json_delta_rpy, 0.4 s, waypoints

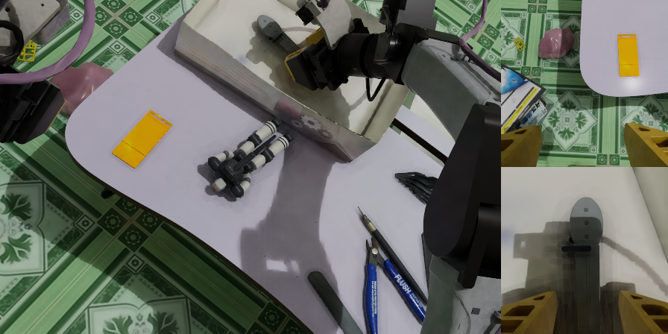R 574 -166 25, 43 54 -72, 86 -50 14, 43. L 301 144 166, 52 -21 -83, -37 -93 0, 57. Camera -2 -12 676, 48 -14 -86, 16 -96 25

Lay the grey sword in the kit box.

{"right": {"position": {"x": -5.4, "y": -1.3, "z": 95.1}, "grip": 0.47}, "left": {"position": {"x": -0.3, "y": 0.2, "z": -0.1}, "grip": 0.61}}
